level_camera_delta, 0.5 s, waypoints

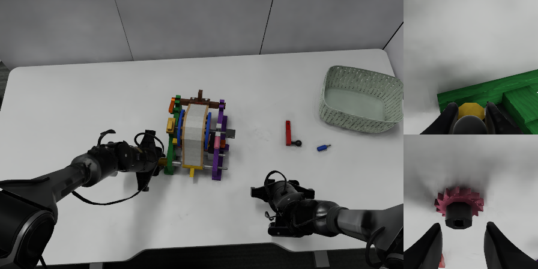R 174 827 249, 2 86 51, -100 0 5, 33. L -125 811 312, 29 91 31, 11 -35 93, 20. Camera 861, -2 90 43, 100 2 0

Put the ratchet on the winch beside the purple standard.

R504510499499500500499 L500500500500500500480
